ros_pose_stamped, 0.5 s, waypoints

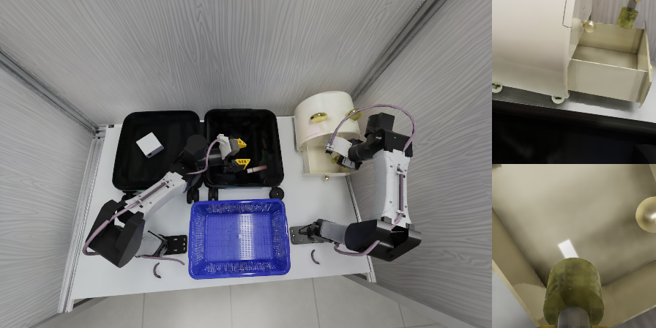R 270 -396 178, 18 4 -98, 87 -47 14, 13. L 303 -37 198, 15 -97 -20, -98 -17 8, 55. Camera 58 1 881, 29 -5 -96, -7 -100 4
right_pose: {position: {x: 0.2704, y: -0.3959, z: 0.1784}, orientation: {x: 0.852, y: 0.515, z: 0.088, w: 0.029}}
right_gripper: {position: 0.0132}
left_pose: {position: {x: 0.3027, y: -0.0373, z: 0.1983}, orientation: {x: 0.608, y: -0.477, z: 0.464, w: 0.433}}
left_gripper: {position: 0.0554}

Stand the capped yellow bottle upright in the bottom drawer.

right_pose: {position: {x: 0.2690, y: -0.4067, z: 0.1702}, orientation: {x: 0.851, y: 0.519, z: 0.065, w: 0.046}}
right_gripper: {position: 0.0071}
left_pose: {position: {x: 0.3002, y: -0.0325, z: 0.1843}, orientation: {x: 0.622, y: -0.472, z: 0.451, w: 0.433}}
left_gripper: {position: 0.0559}
